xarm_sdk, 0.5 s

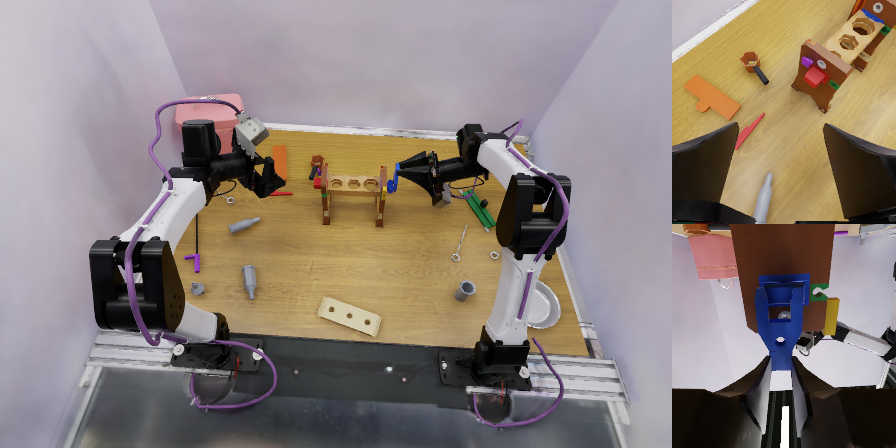R 430 -107 178, -1 92 -39, -100 0 3, 21. L 389 216 201, 63 -68 -38, -73 -68 1, 87. Camera -171 36 843, 54 2 -84, 6 -100 2
right.set_servo_cartesian([429.9, -106.5, 178.0, 175.6, 66.8, -94.1])
right.set_gripper_position(207)
left.set_servo_cartesian([388.7, 216.1, 201.2, 179.2, -67.7, -46.1])
left.set_gripper_position(850)

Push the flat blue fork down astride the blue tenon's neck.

right.set_servo_cartesian([423.8, -104.6, 202.3, 180.3, 70.6, -89.0])
right.set_gripper_position(0)
left.set_servo_cartesian([388.6, 216.1, 201.1, 179.3, -67.7, -46.1])
